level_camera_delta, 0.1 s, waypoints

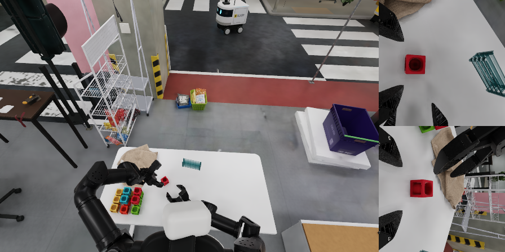R -115 1288 540, -58 38 72, 78 0 63, 76. L -196 1251 590, 38 87 32, 65 0 -76, 76. Camera 1335, 1 75 66, 100 -1 0

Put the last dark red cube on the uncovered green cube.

R499498500500501500501 L504506504500501501501
